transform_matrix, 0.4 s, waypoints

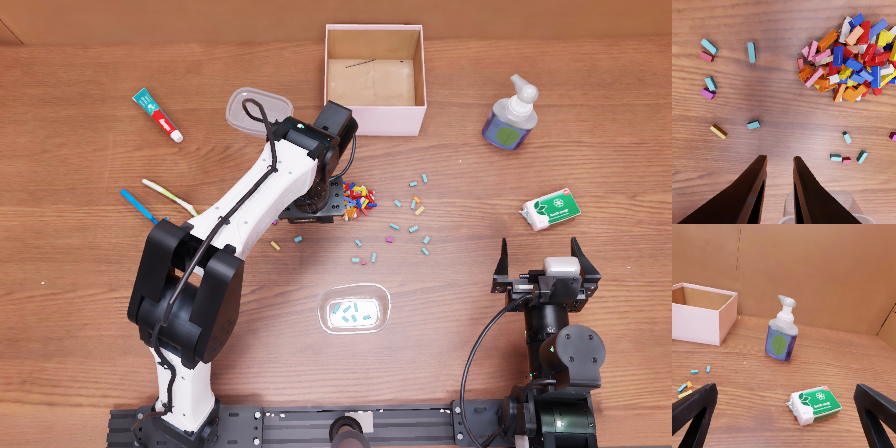R 242 -269 178, 99 -9 -10, -7 -98 21, 91. L 332 66 87, -1 0 -100, 3 -100 0, 19. Camera 24 31 909, 34 0 -94, -2 -100 0
right matrix: 0.116 -0.067 0.991 0.242 0.202 -0.975 -0.089 -0.269 0.973 0.210 -0.099 0.178; gripper: 0.091
left matrix: 0.999 0.034 -0.014 0.332 0.034 -0.999 -0.003 0.066 -0.014 0.003 -1.000 0.087; gripper: 0.019

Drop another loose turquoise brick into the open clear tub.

right matrix: 0.115 -0.067 0.991 0.242 0.202 -0.975 -0.089 -0.269 0.973 0.210 -0.098 0.178
left matrix: 0.846 0.534 -0.003 0.435 0.534 -0.846 -0.009 0.112 -0.007 0.006 -1.000 0.057
